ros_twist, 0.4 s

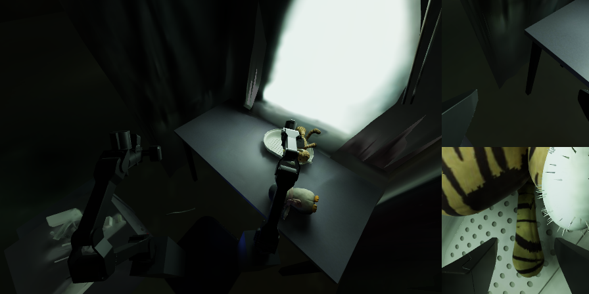R 500 -522 57, 26 -43 -87, -92 16 -35, 49. L 355 253 290, 76 2 -65, 1 -100 -1, 86. Camera -117 -59 871, 63 -4 -77, -6 -100 0

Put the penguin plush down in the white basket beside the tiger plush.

right_twist: {linear: {x: -0.046, y: 0.056, z: 0.114}, angular: {x: 0.01, y: 0.04, z: 0.07}}
right_gripper: {position: 0.048}
left_twist: {linear: {x: 0.000, y: 0.000, z: 0.000}, angular: {x: 0.00, y: 0.00, z: 0.00}}
left_gripper: {position: 0.086}
